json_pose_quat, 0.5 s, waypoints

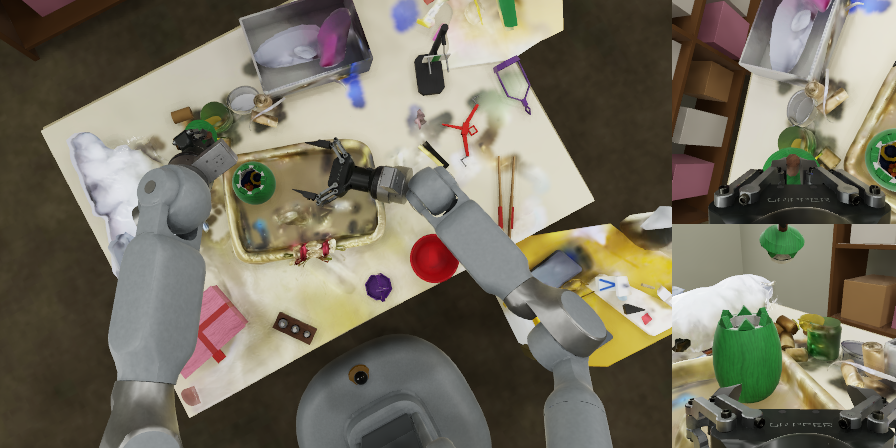R 681 -129 80, 64 70 -31, 73 -68 -1, 101. L 784 -5 238, 48 -20 -85, -87 -19 -45, 13. Camera 469 -108 1263, 5 -3 -100, -47 -88 0
{"right": {"position": [0.681, -0.129, 0.080], "rotation": [0.239, -0.742, -0.321, -0.538], "gripper": 0.101}, "left": {"position": [0.784, -0.005, 0.238], "rotation": [0.085, -0.727, 0.631, -0.260], "gripper": 0.013}}

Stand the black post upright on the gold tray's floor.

{"right": {"position": [0.668, -0.201, 0.081], "rotation": [0.182, -0.780, -0.240, -0.549], "gripper": 0.061}, "left": {"position": [0.786, -0.001, 0.238], "rotation": [0.089, -0.726, 0.631, -0.259], "gripper": 0.000}}
